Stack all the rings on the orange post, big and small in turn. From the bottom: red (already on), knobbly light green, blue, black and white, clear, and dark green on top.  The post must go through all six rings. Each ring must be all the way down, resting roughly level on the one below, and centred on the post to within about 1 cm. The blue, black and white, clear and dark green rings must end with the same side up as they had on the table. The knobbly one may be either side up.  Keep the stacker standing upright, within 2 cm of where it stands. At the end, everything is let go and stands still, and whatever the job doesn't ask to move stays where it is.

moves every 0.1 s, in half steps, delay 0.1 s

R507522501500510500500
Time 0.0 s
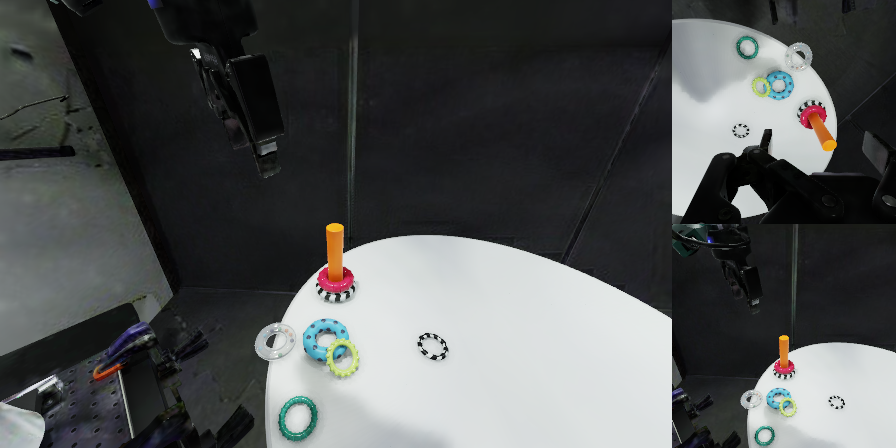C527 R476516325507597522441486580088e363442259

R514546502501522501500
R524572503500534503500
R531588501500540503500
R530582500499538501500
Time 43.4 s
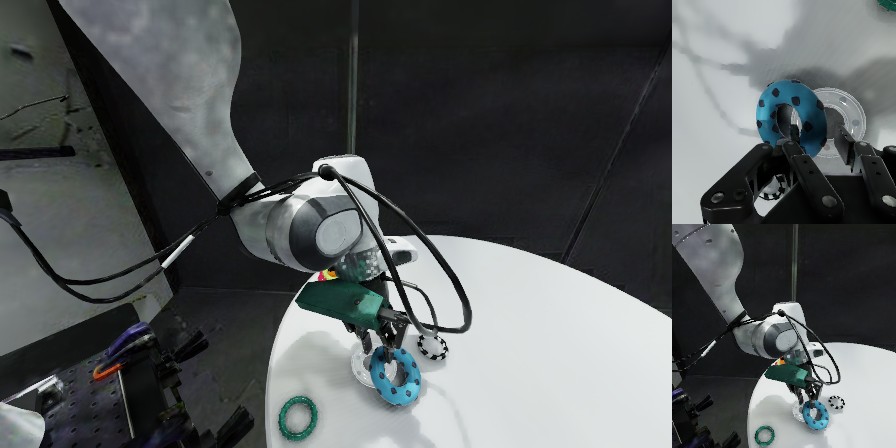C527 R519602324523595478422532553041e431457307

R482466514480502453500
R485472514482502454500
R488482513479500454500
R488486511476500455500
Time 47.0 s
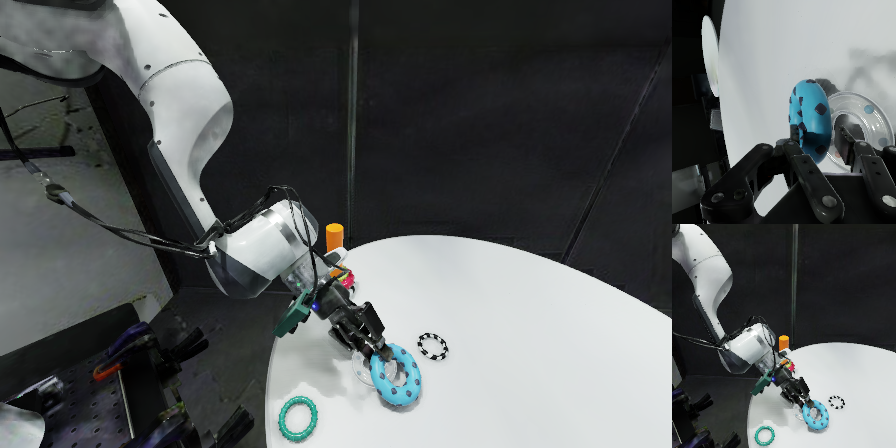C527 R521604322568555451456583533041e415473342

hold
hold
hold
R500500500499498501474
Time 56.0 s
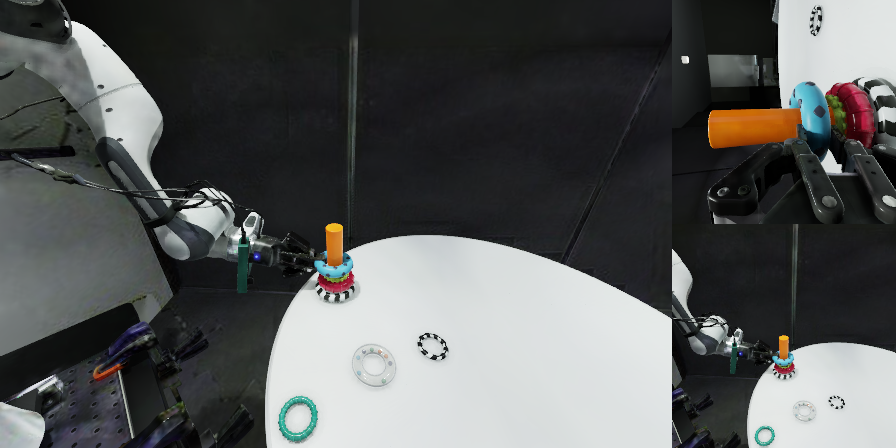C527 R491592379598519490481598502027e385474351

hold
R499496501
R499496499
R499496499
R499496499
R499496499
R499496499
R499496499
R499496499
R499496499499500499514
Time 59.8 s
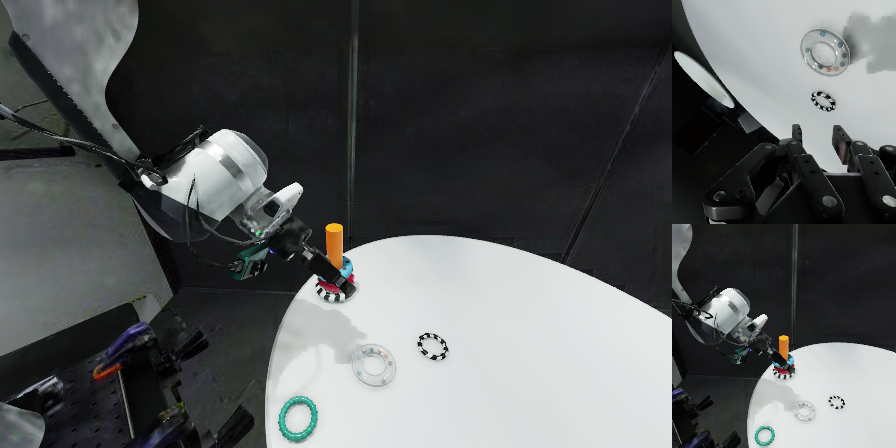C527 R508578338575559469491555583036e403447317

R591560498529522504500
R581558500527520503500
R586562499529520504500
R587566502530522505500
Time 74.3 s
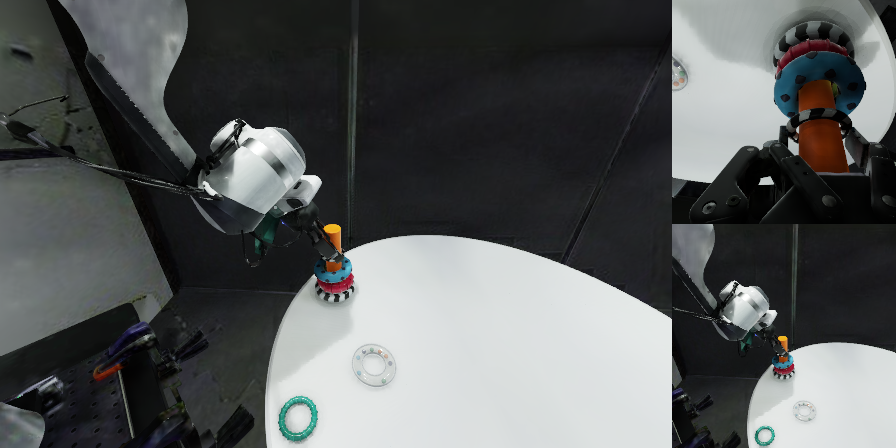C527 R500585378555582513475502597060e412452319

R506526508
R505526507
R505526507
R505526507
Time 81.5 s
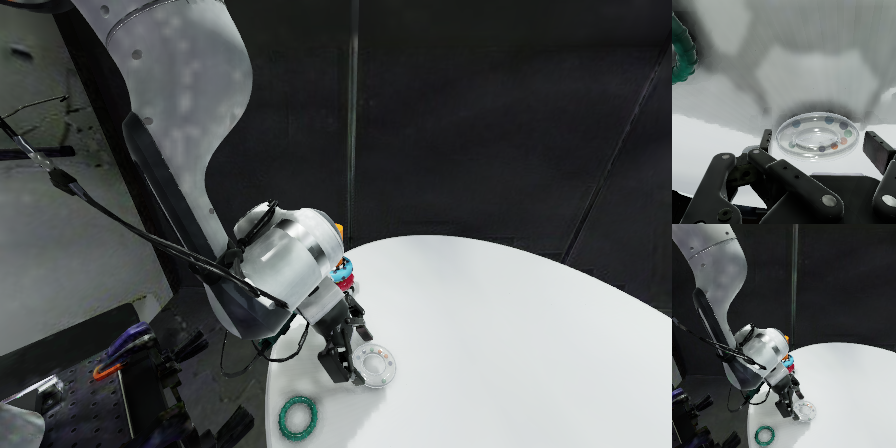C527 R515612325555582483527502596088e433462314

R520510499
R520506502e519510482
R520506502e520508480
R517506502
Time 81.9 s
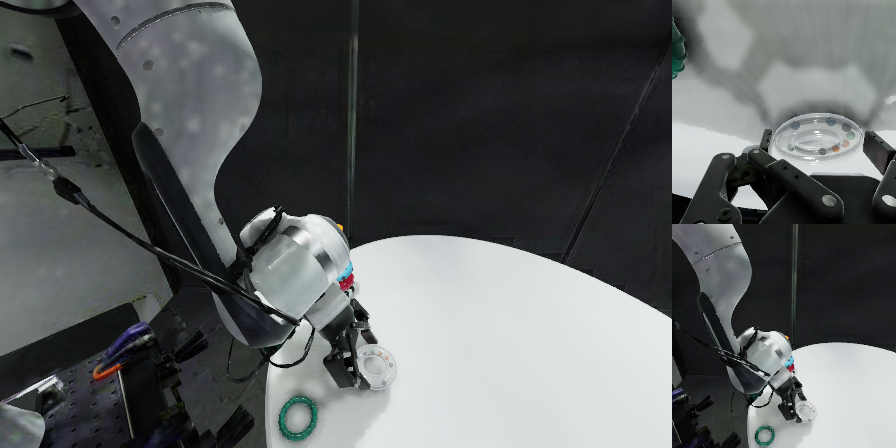C527 R517613324555582483528501596088e436464312

R513504498
R507504501
R504502504
R503502505
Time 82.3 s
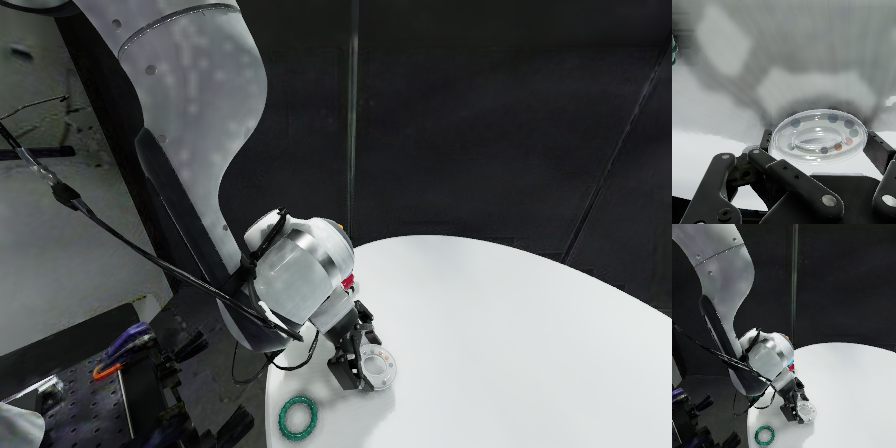C527 R519614324555582483529500596088e438464310

R503502503
hold
hold
hold
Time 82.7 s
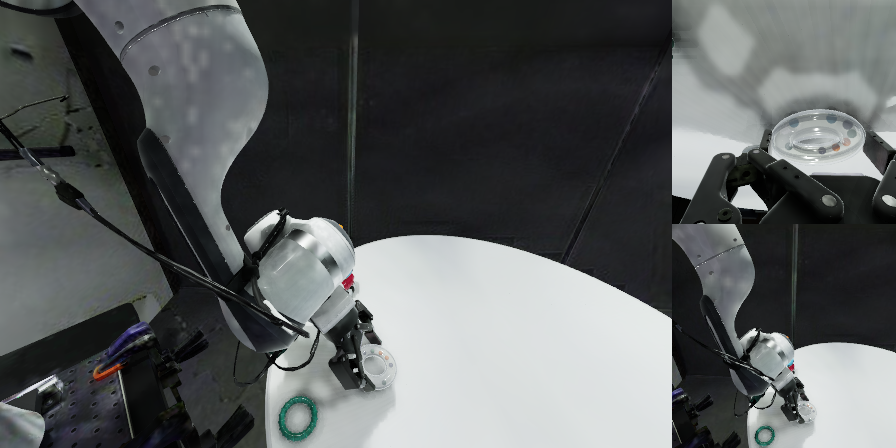C527 R519614324555582484526501596088e438465310

hold
hold
hold
hold
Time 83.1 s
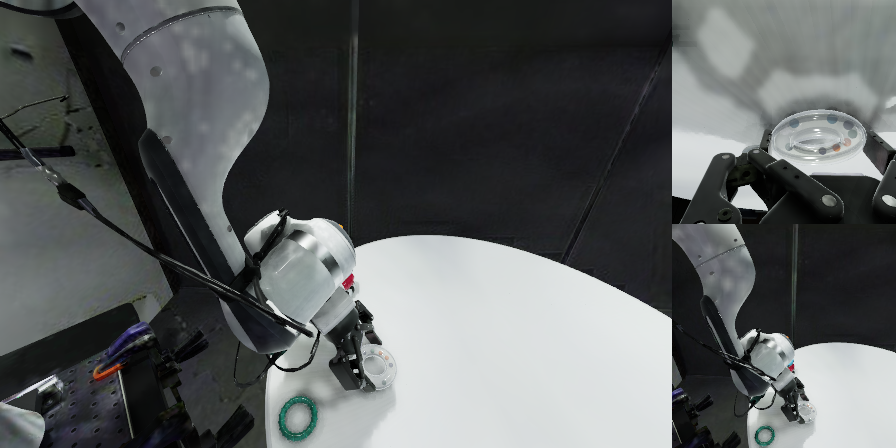C527 R519614324556582484527500596088e438465310

hold
hold
R499500501500500503482
R499500501500500503482
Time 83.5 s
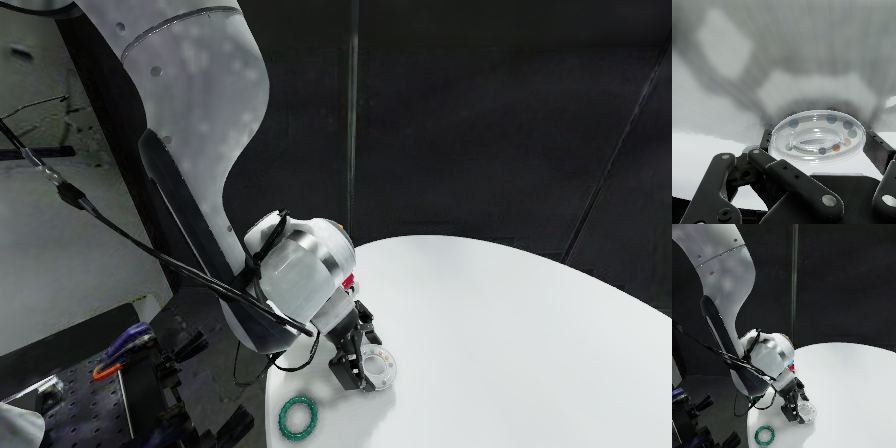C527 R519614324556582484527500596087e438465310

R499500501500500503485
R494494500500500503487
R494494500500500503487
R496494502500500503487
R494494500
R494494500
R494494500
R494494500
R494494500
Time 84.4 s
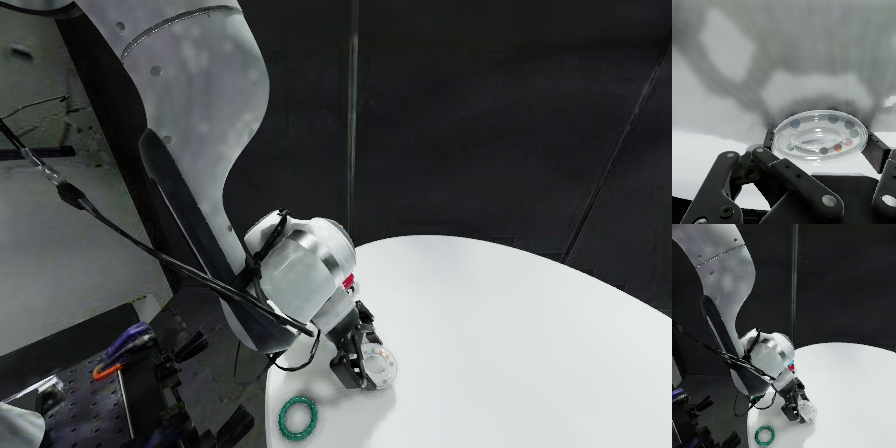C527 R520614324556582484527500596084e438465310

R496494499
R497472500
R497448500
R494410510499496499490
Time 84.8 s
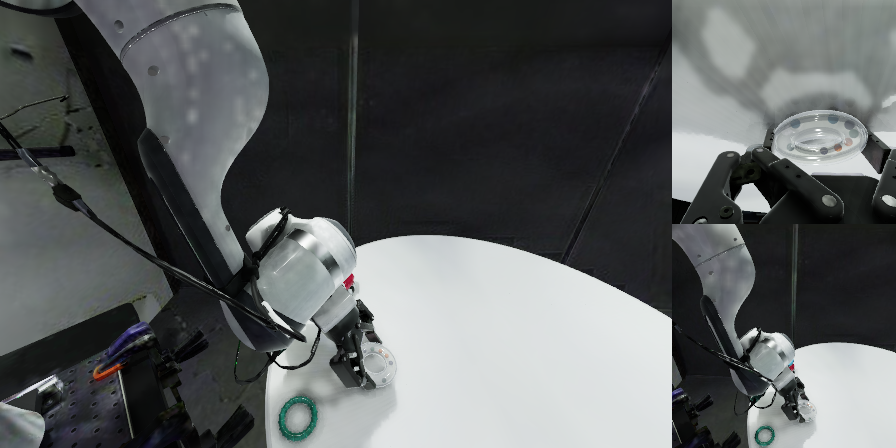C527 R520613325554582485527500596084e437464310

R486382519499494499490
R471362541500490497490
R459354555500486497490
R451356564497484497490
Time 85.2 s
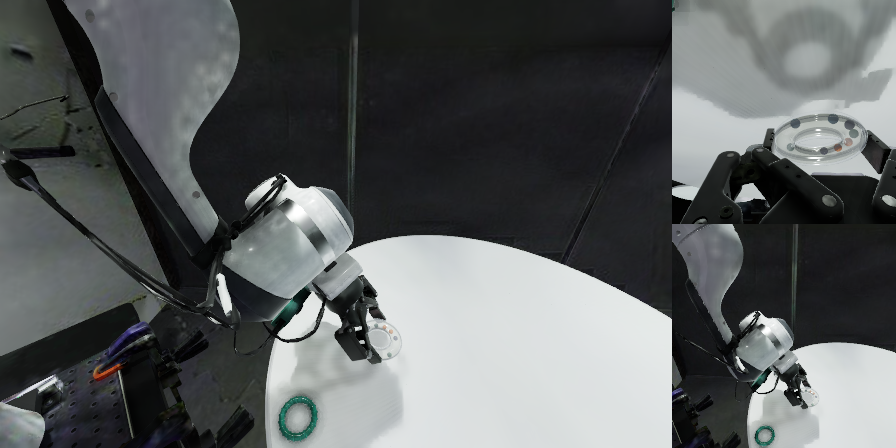C527 R521598330555582487524499597084e430456307

R446360564496484499490
R445364561496484499490
R447366560493484499490
R447372560491484498490
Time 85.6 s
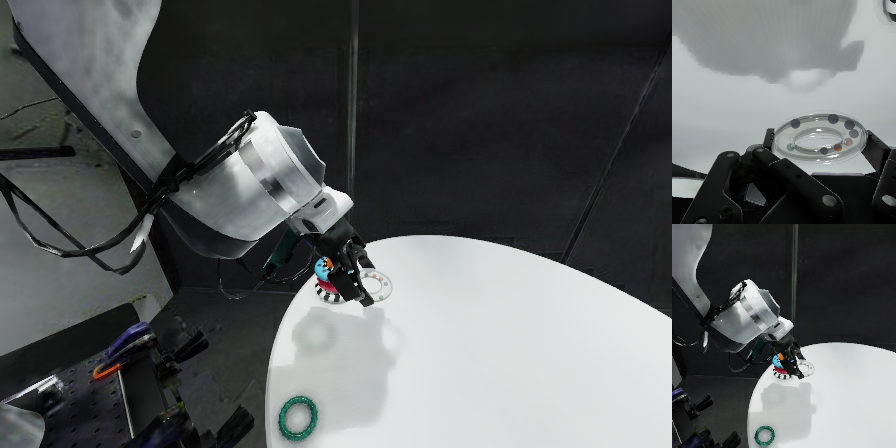C527 R517577343556583495514496599084e416446302

R446376564491484498490
R444406566491484498490
R446434564490486499490
R450458562490488499490
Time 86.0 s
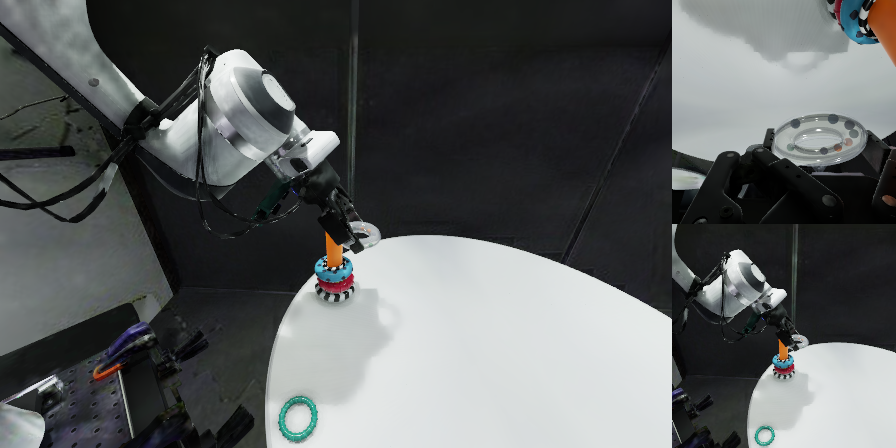C527 R511559357558582501504496600084e405441296

R463480539492494500490
R467498540492494500490
R473508540492496500490
R474512544492496500490
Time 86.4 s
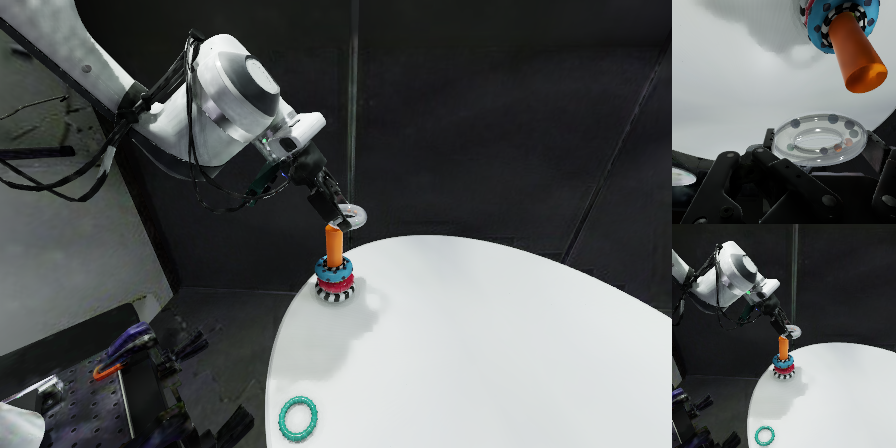C527 R506555366558582504497496600084e402440296

R478514545492496500490
R485514541493498499490
R494514527491500498490
R500516521491502498490
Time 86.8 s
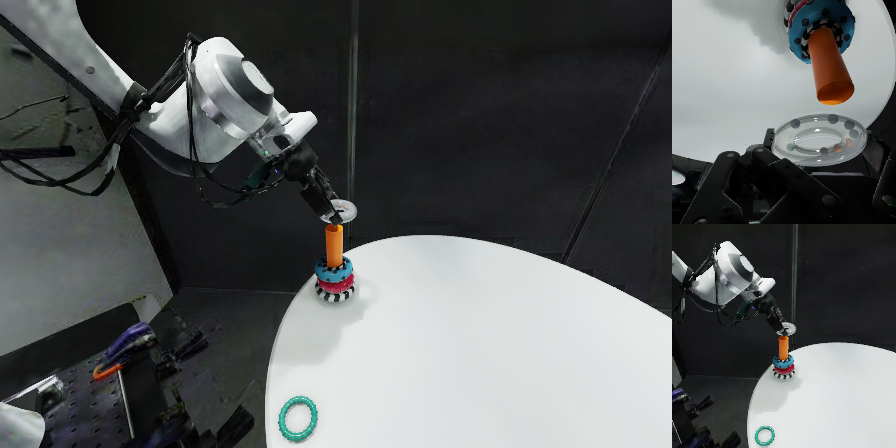C527 R501556372557582507493497600084e401440297

R501518520493502499490
R501518520493502499490
R500518521494504497490
R500518521494504497490
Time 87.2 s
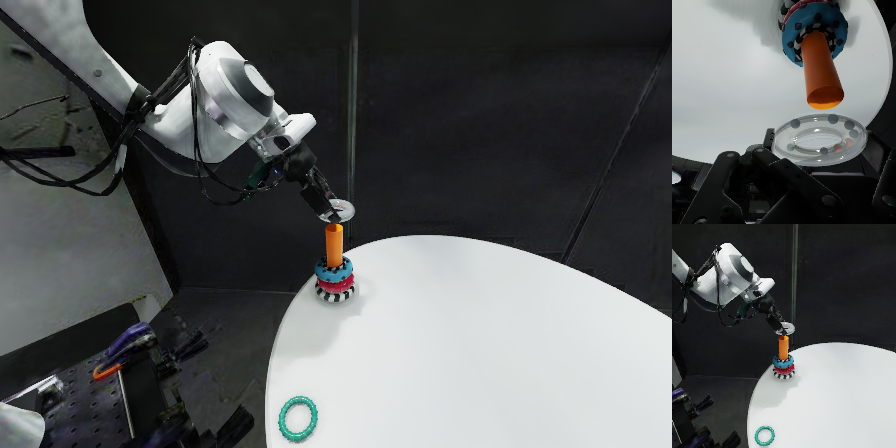C527 R501557375557582507492497600084e402440299

R500516521494504497490
R501516520494504497490
R504514514494506497490
R503512508494506497490
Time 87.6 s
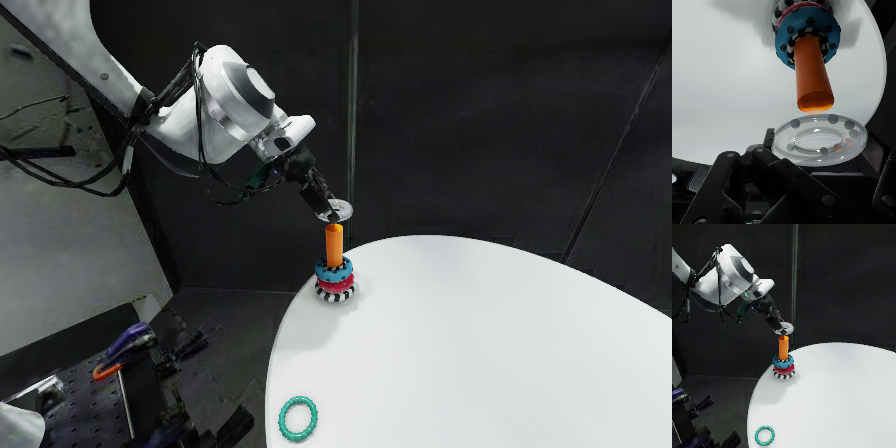C527 R500558378556582508490498599084e403441300

R504510504494506497490
R504510504494506497490
R503510503494506497490
R504510501494506497490
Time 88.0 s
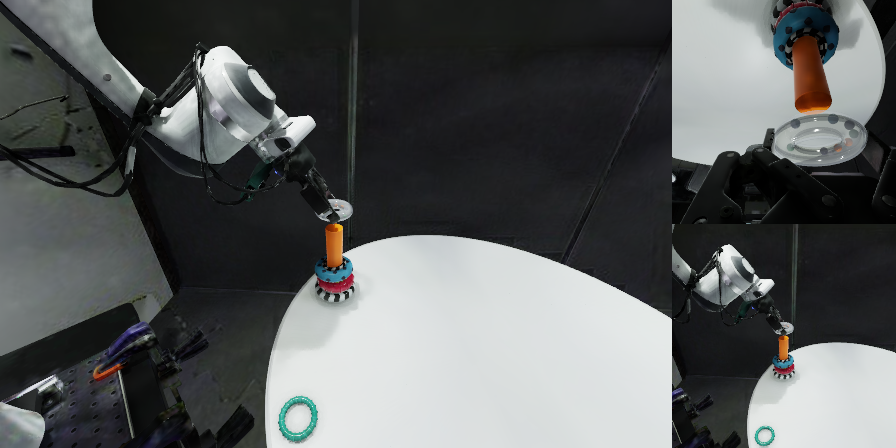C527 R500558378556582507490498599084e403441301

R504508504497506497490
R504506504
R504502501
hold
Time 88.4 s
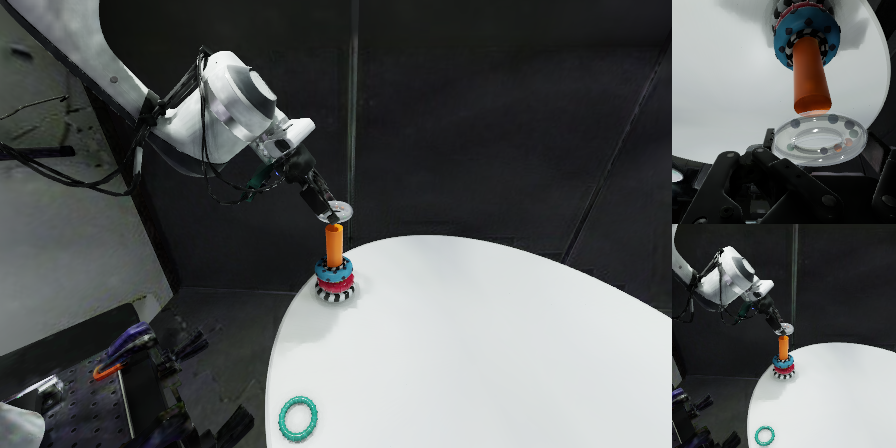C527 R500559379557582505492500600084e404441302

hold
hold
hold
R496514496
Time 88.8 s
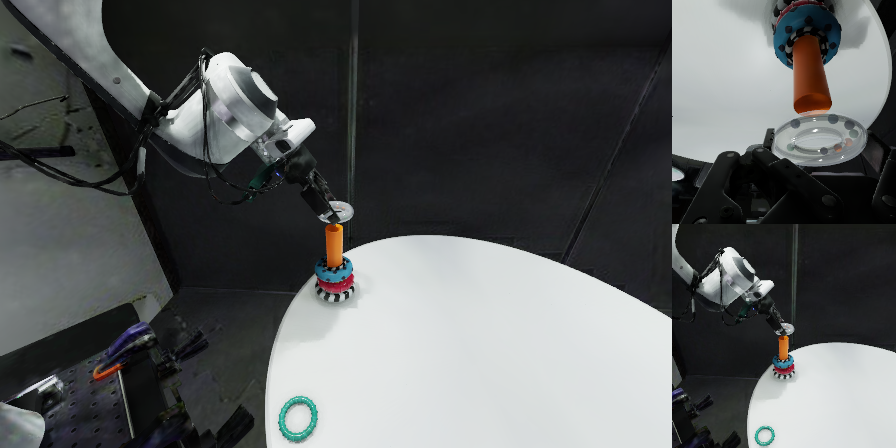C527 R500559379558582504493500600084e404442302

R493530496
R491542495
R490550496
R493550499
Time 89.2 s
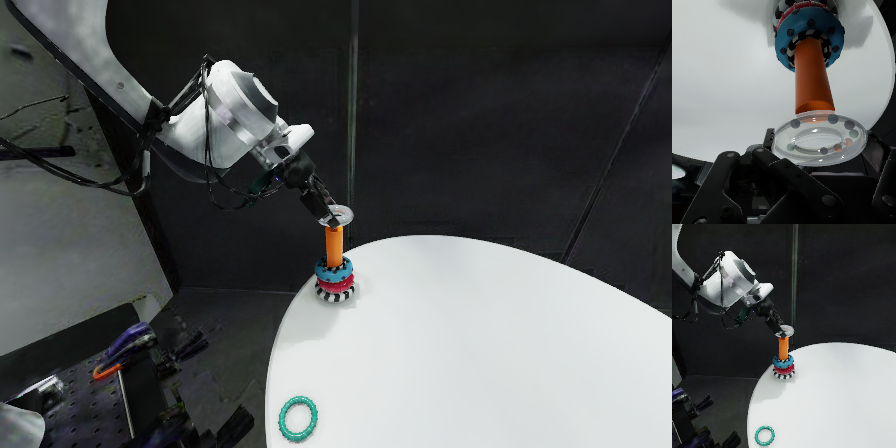C527 R500562378559581503493501600084e405442303

R494548500
R496544504
R499544507
R499550510
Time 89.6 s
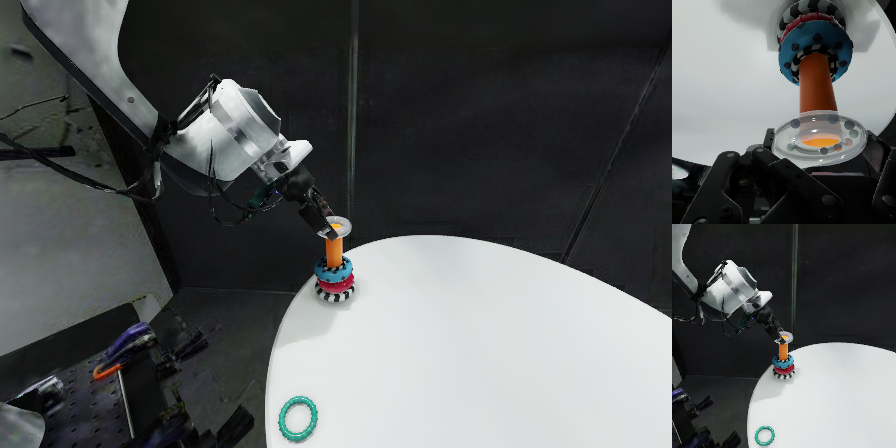C527 R499569377559581502494502600084e408444306

R499558510504498504490
R498568509504498504490
R498572511504496504490
R498568511504496504490
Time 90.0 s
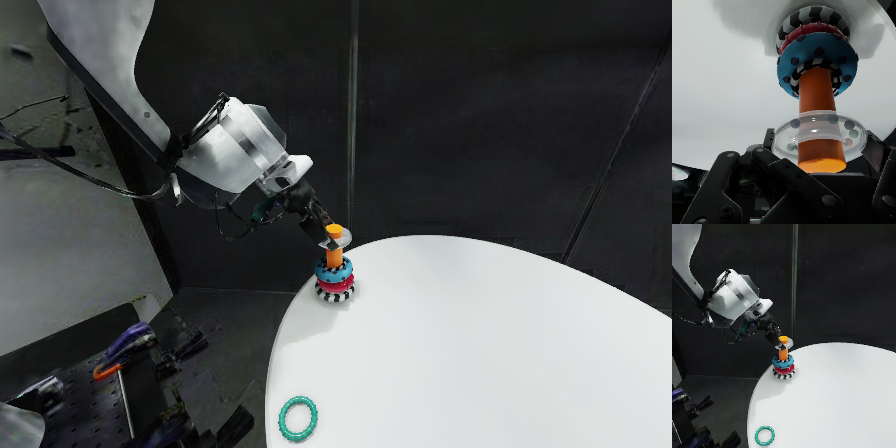C527 R500576377559581502494502600084e411447309

R498560511504496504490
R498542509504498504490
R498534509504498504490
R495530509504498504490
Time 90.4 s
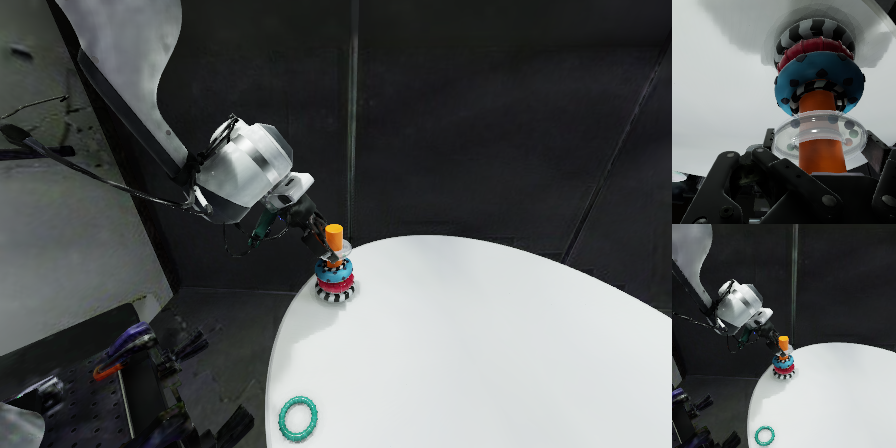C527 R500583377559580502494502600084e415450313

R493528507503496505490
R493528505505496507490
R493528505505496507490
R495528503503498505490
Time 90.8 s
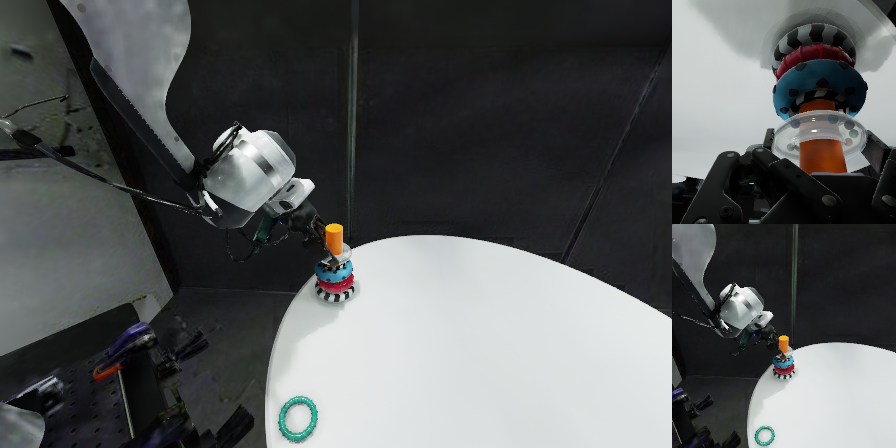C527 R500587378559580502494502600084e417451315

R493528505503498505490
R493522505504498504490
R493516505504498504490
R493510505503498505490
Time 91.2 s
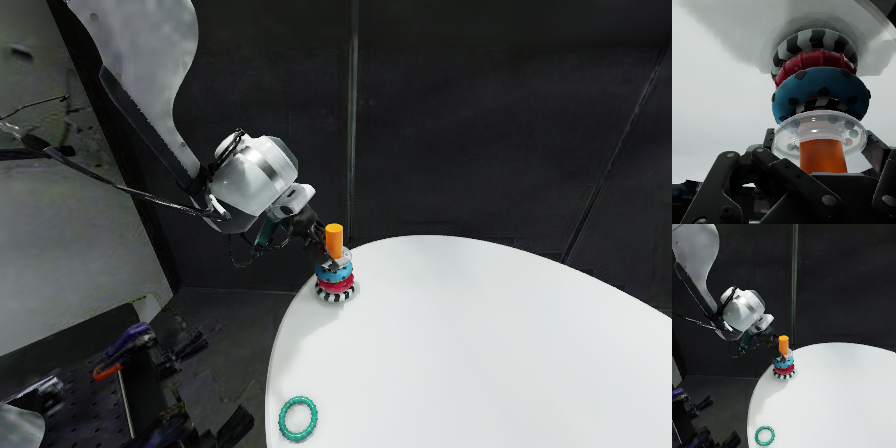C527 R500589378559580502494502600084e418453317

R493508505503496505490
R493506505503496505490
R492506503503496505490
R493506502503498505490
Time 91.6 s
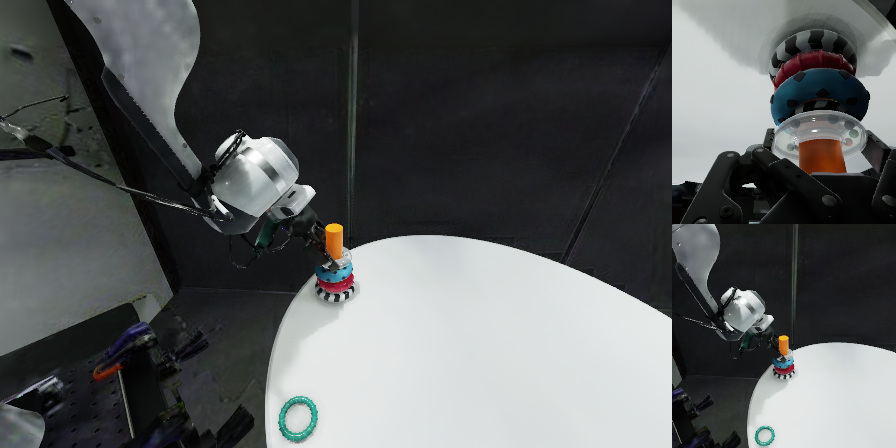C527 R500590378559581503494501600084e418453317

R494504500
R497504500
R497502500
R497502500
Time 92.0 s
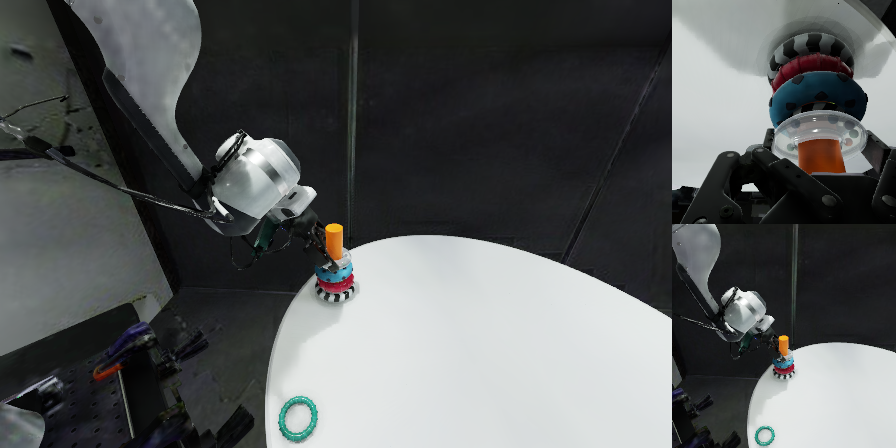C527 R500590378558581504493500600084e418453317

R497502500
R497502500
hold
hold
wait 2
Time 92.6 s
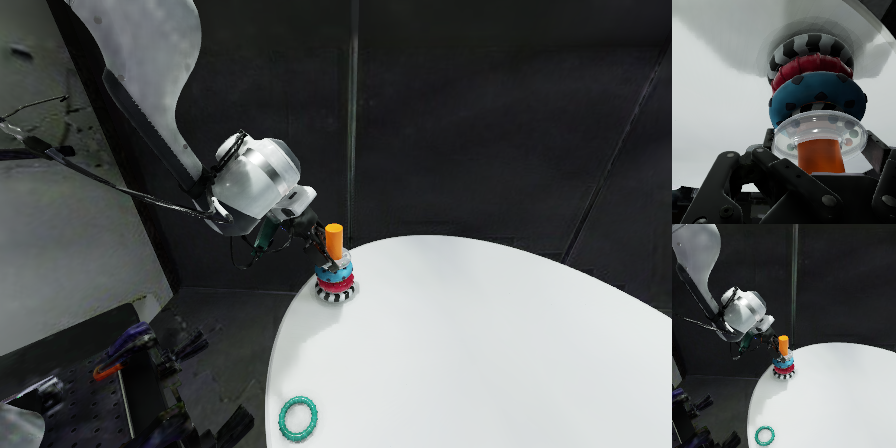C527 R500590378558582504493500600084e418453317

hold
hold
hold
hold
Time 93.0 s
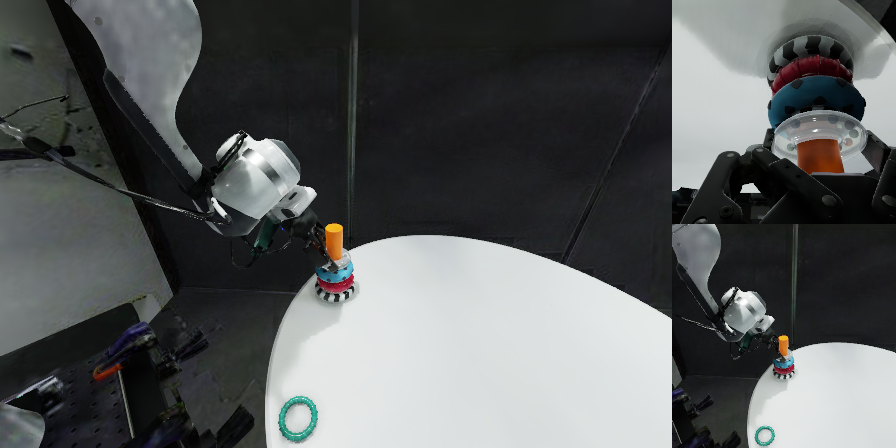C527 R499591378557582504493500600084e418453317

hold
hold
R501498499499500499514
R501498499499500499505
R481488497499500499505
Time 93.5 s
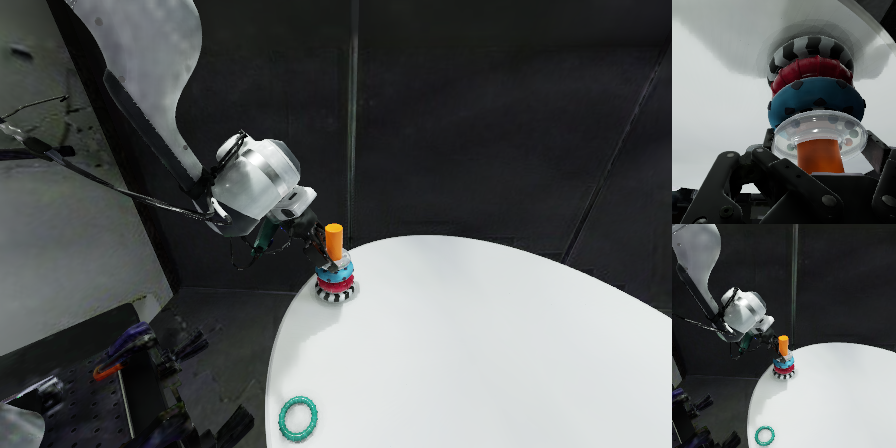C527 R499591378557582504493500600084e418453317

R461478495
R437468484499504499500
R419454468500508497500
R424450462498510496500
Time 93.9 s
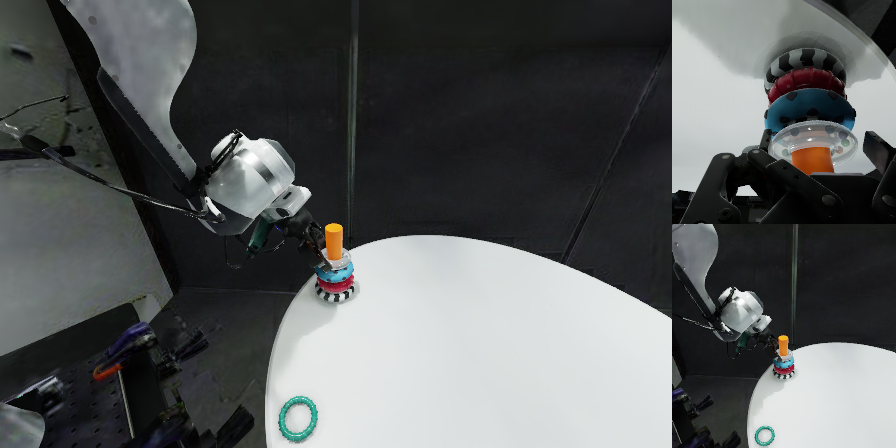C527 R495591379556583505492500600089e416452317

R434454436500522494500
R443462414500530494500
R448470405500536494500
R454478395500538494500
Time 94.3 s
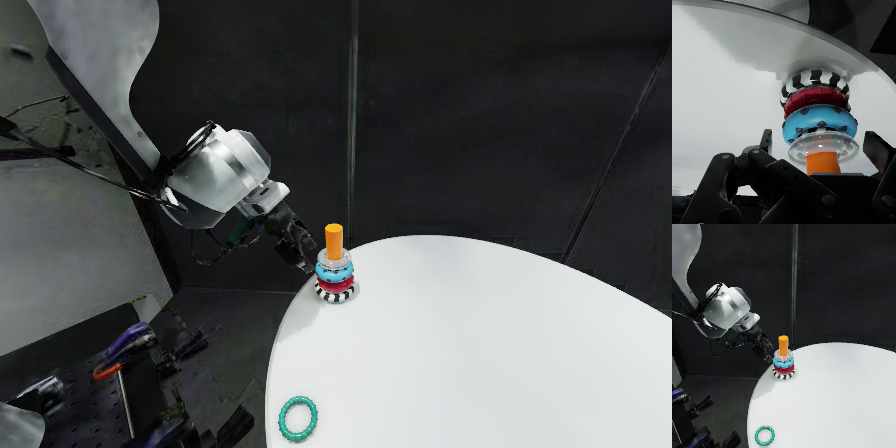C527 R486588373556583500500500600089e410447312

R460482392500542494500
R469484400500538494500
R480490399500540494500
R491496396501540493500
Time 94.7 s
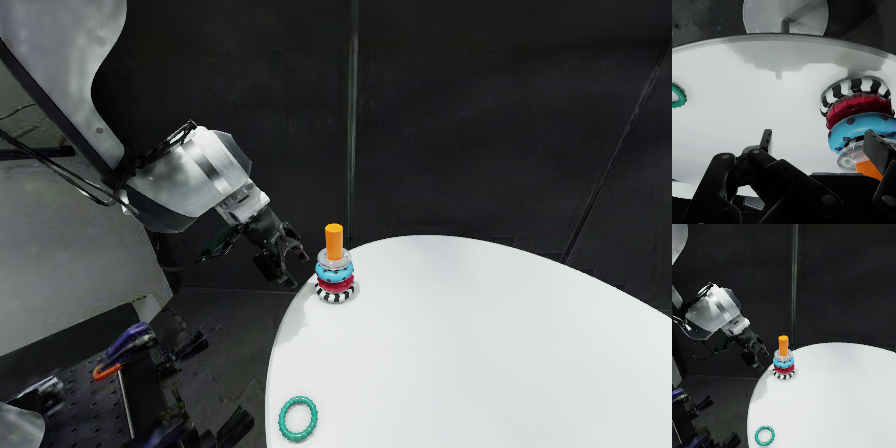C527 R480588360555583489518501598089e407444308

R497498398503540494500
R504504396501540496500
R508506395501540496500
R511506400500538494500
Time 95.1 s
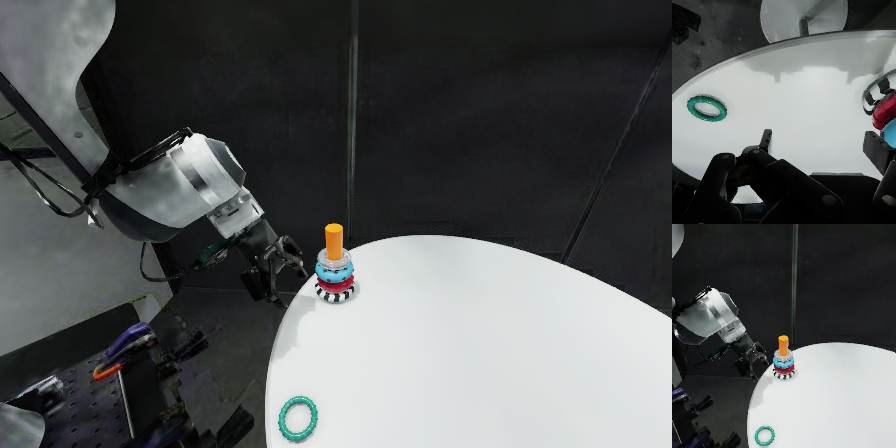C527 R480591346552583479535501594089e407443306

R511510400500540494500
R510514399500542494500
R510516405500540494500
R511522403500540494500
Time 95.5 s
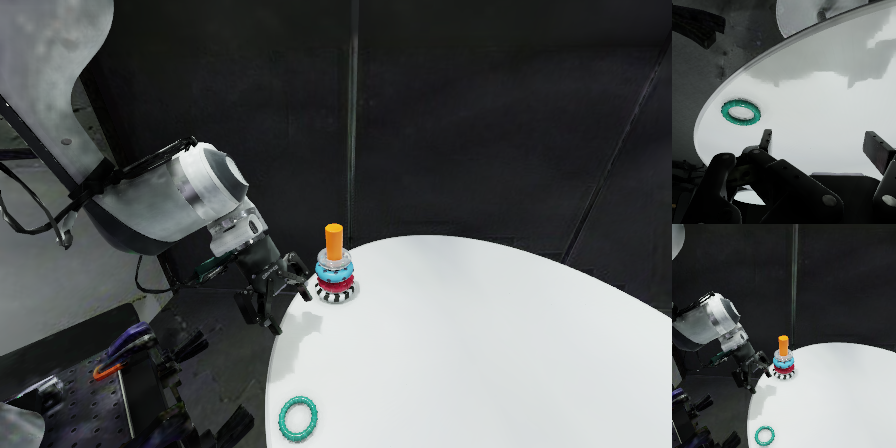C527 R481593333548583470551501586089e408444304

R513526399498540496500
R513526402498540496500
R512526406500538497500
R511522416498534496500
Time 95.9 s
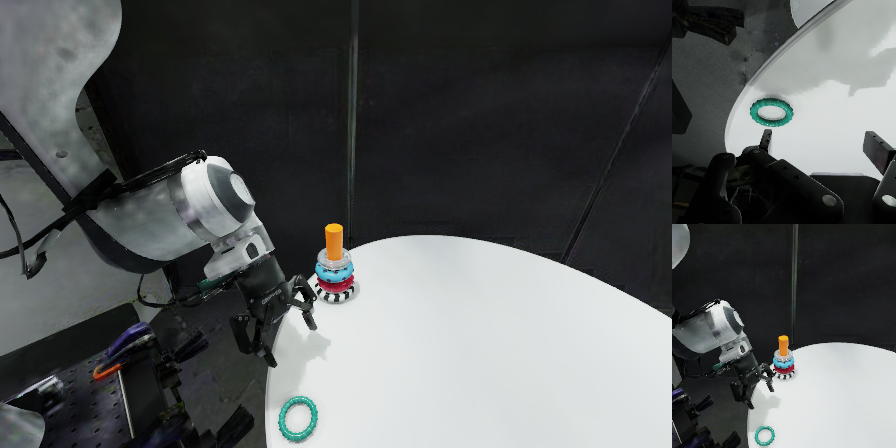C527 R483597319542583462566501575089e412445304

R510520429498530496500
R509516441500526497500
R509512454501522496500
R511510461501520496500
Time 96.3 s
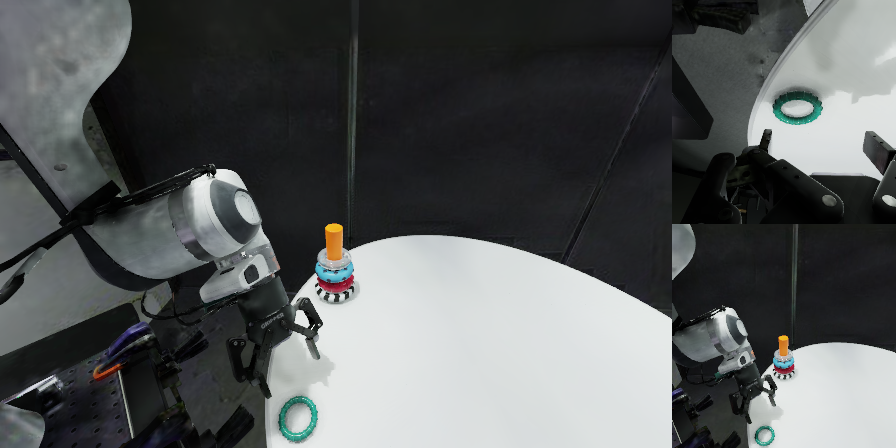C527 R483600309536583457575502566089e415446304

R511508470501516496500
R511508472501514496500
R511508475501514496500
R513508477501512496500
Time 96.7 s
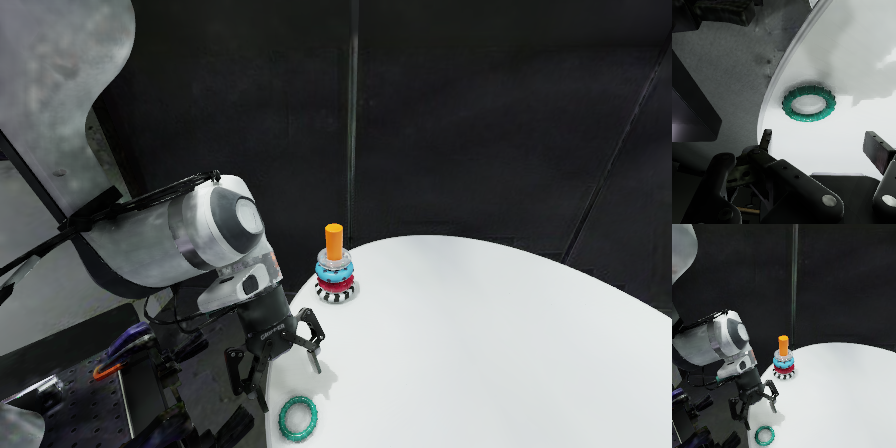C527 R484601305534582454579502561089e416446304

R511508478500512497500
R512506481500510497500
R511504488501508496500
R511502491501506496500
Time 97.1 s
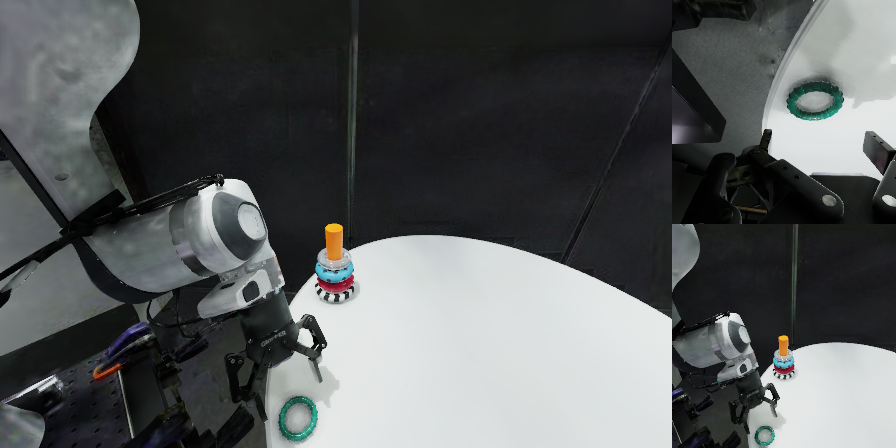C527 R484602303532582453581502558089e417447304

R509502492501506496500
R509500492501506496500
R508500494501506496500
R508500494
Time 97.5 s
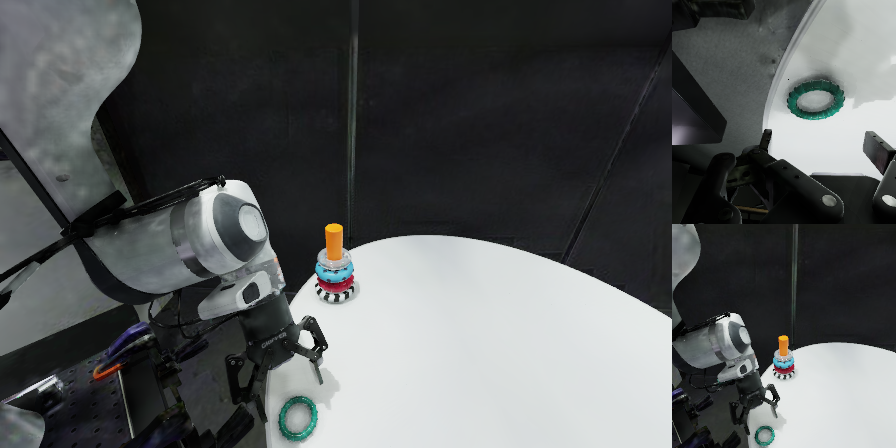C527 R484602302532582453582501557089e418447304

R505500497
R503500500
hold
hold
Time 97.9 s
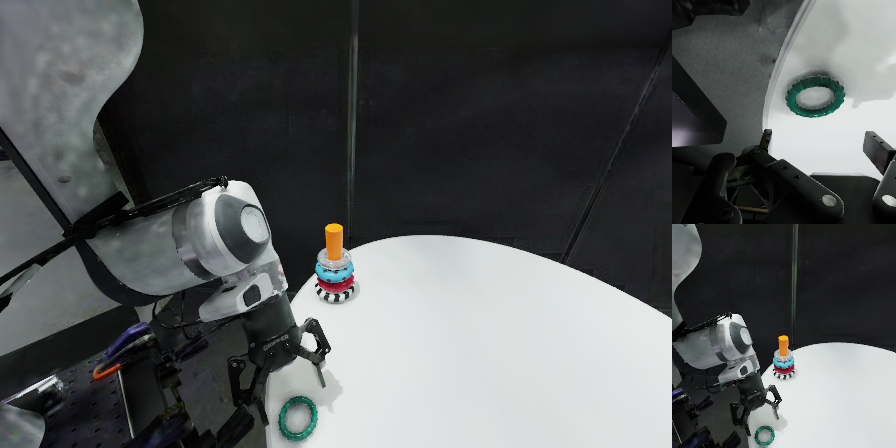C527 R485602301532582452583500555089e418447304

hold
hold
hold
hold
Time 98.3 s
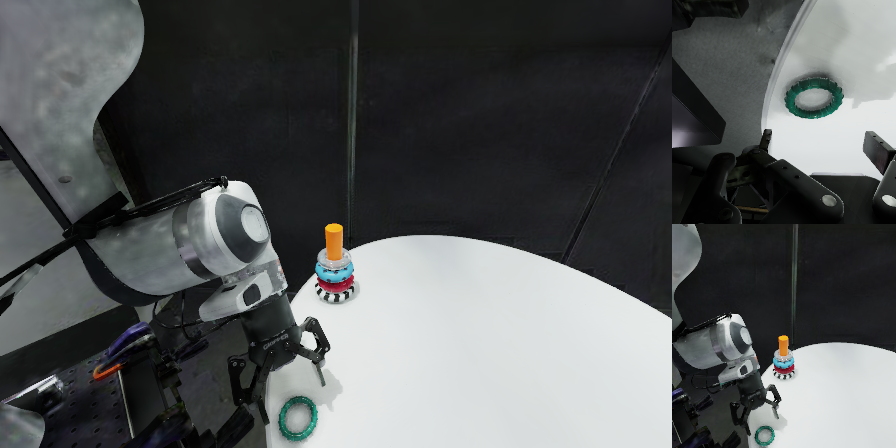C527 R485603302532582453583500556089e418448304

R501514499499500501489
R500526500499500501489
R500528500500500500491
R500532500
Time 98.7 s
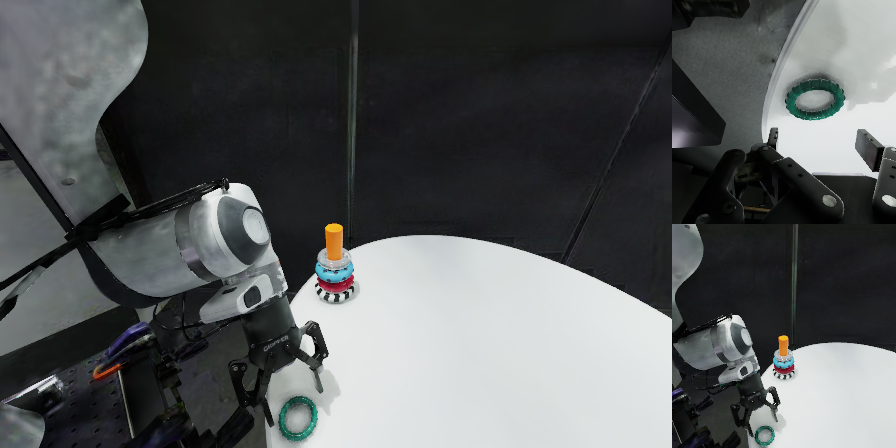C527 R485604301532582452583500556077e419448304

R500532503
R500532506
R502530507
R502528507
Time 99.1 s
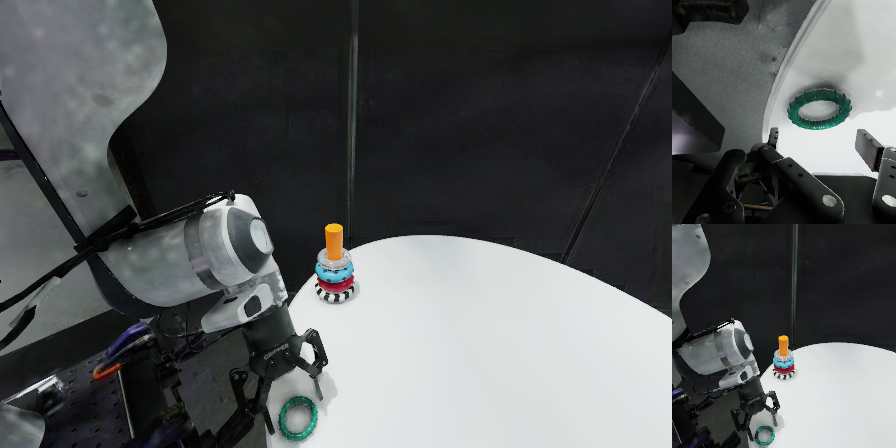C527 R485608301533581451583500556077e422451307

R500526508
R500526508
R499522507e507516525
R499516507e504512522
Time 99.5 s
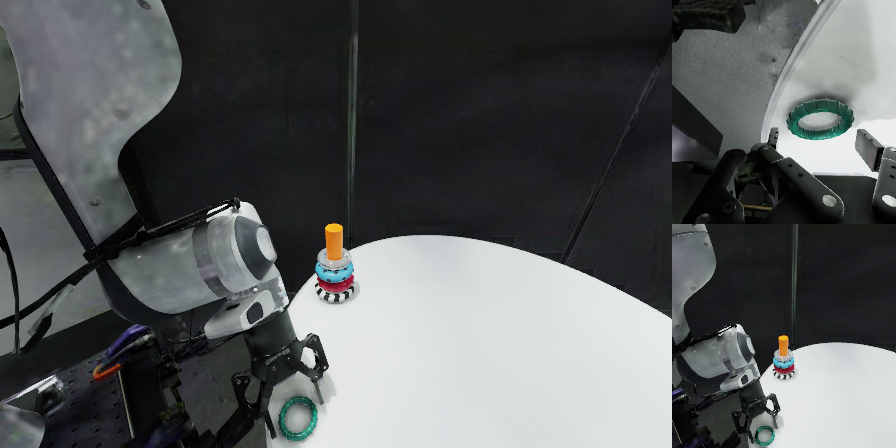C527 R485611301532581451583500556077e424453309

R500510506
R502506507
R500504508
R500502506
